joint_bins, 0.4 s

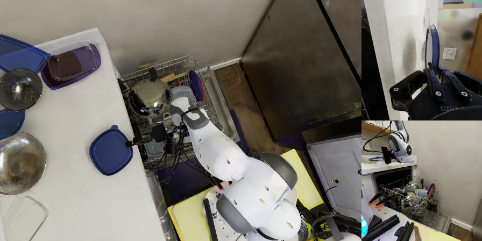R joints 37 16 -19 -137 109 105 -61, 458 380 87, 10 98 -17, 2 17 99, 14. Camera 276 224 1160, 17 -8 -98, -41 -91 0

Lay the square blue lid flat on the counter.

129 136 132 132 135 127 123 1
